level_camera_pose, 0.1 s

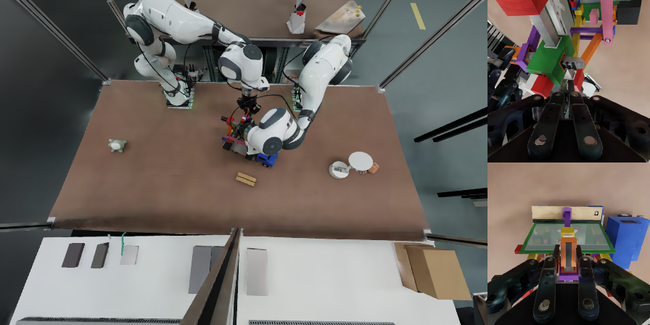R 30 748 540, 0 100 -3, 90 -1 -43, 22. L -20 717 439, -34 69 64, -64 33 -69, 0. Camera 1053, 0 95 31, 100 0 0
R507687385500600497590499457022 L495679360466569564436533431000

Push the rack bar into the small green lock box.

R506688384498600497590500457000 L495681359467569564435533431000
